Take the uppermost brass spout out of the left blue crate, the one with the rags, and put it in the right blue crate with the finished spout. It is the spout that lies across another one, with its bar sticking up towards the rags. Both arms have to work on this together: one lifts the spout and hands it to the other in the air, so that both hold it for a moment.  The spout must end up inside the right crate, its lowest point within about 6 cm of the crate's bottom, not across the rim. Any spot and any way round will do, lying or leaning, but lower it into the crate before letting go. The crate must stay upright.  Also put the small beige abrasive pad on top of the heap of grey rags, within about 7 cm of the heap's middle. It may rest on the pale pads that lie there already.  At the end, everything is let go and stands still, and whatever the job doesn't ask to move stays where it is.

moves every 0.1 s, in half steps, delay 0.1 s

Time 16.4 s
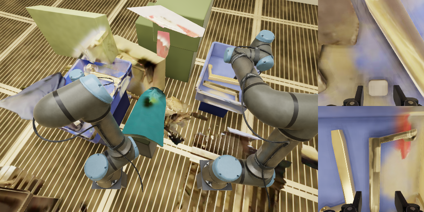C560 R616726436493600503462500408050 L383767405500600500549500587044

L500522498
L500512498500500500494
L500504500500500500494
L500498500500500500460
L500498500500500500461
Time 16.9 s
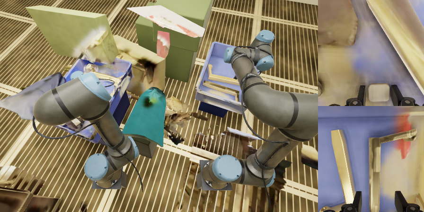C560 R616726436493600503462500408050 L383770405500600499549500587032

L500498500500500500463
L498498500500500500473
L498498500500500500473
L500498502500500500473
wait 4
L498480500
L498462500
L487430496502504500490
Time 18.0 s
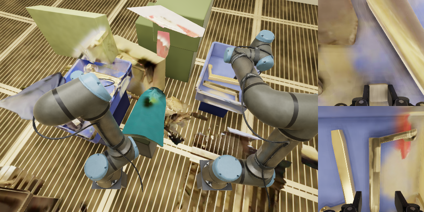C560 R616726436493600503462500408050 L383766405500600499549500587027

L473414491502510500490
L431432478502526500490
L398464467500540500490
L373492456500548500490
L375496457500548500490
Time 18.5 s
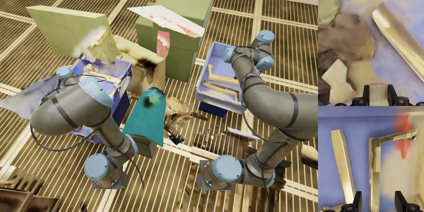C560 R616726436493600503462500408050 L367754400500600500567500574027

L379504457500546500490
L385506460500544500490
L418522472500532500490
L446538481500520500490
L479546492500508502490
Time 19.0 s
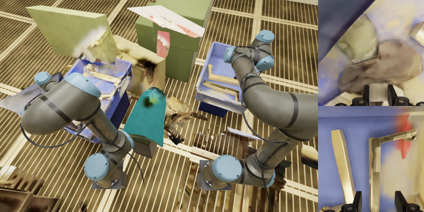C560 R616726436493600503462500408050 L345757392500600500586500551027

L493546495
L502528498
L502514498
hold
hold
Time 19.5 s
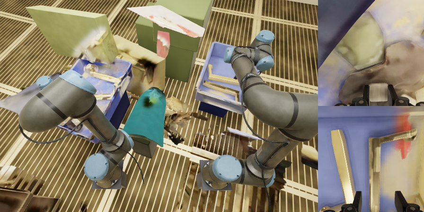C560 R616726436493600503462500408050 L344763392500600500587500550027

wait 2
L500500500500500498514
L500500500500500498513
L500500500500500500524
L498500500500500500516
L498482500500500500510
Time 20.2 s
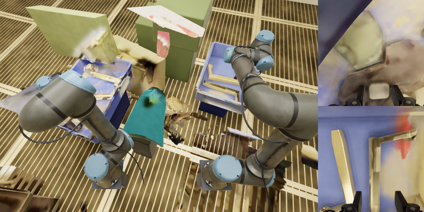C560 R616726436493600503462500408050 L344763392500600500587500550051

L500464500
L498428502
L498410502
L498388502
L500380502
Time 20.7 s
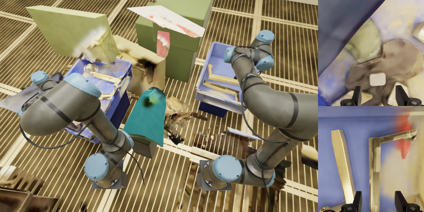C560 R616726436493600503462500408050 L344748391501600500587500550050

L500388502
L500406502
L500438502
L500454502
L500478500
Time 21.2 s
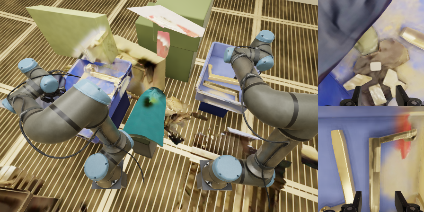C560 R616726436493600503462500408050 L344730392501600500587500550050

L500488502
hold
hold
hold
hold
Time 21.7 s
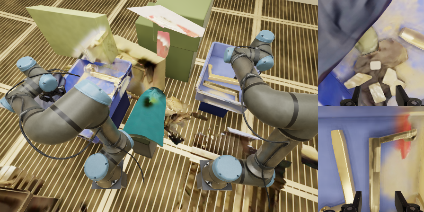C560 R616726436493600503462500408050 L344728392500600500587500550050

hold
hold
hold
hold
hold
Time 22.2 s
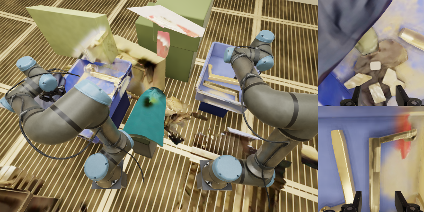C560 R616726436493600503462500408050 L344728392500600500587500550050

hold
hold
hold
hold
hold
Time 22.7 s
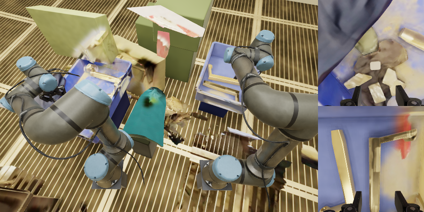C560 R616726436493600503462500408050 L344728392500600500587500550050

done
